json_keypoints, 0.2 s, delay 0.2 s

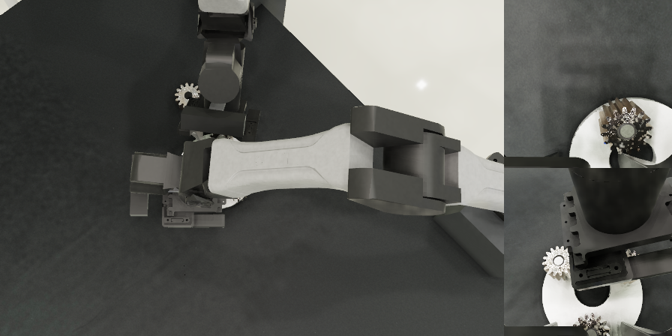R 253 -99 29, 54 44 -72, 63 -78 0, 73. L 330 -33 13, 14 -12 -98, -67 -74 0, 68. Camera 362 95 846, -13 -14 -98, -73 68 0
{"right": {"points": [188.4, -151.6, 115.6, 224.2, -63.1, 29.3, 282.7, -135.4, 29.6]}, "left": {"points": [312.9, -17.8, 131.0, 300.5, -65.3, 13.0, 359.6, 0.0, 13.4]}}

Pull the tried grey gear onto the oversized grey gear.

{"right": {"points": [188.4, -151.6, 115.6, 230.6, -71.0, 29.3, 276.3, -127.5, 29.5]}, "left": {"points": [312.6, -17.8, 130.8, 304.8, -60.4, 12.9, 354.4, -5.5, 13.0]}}
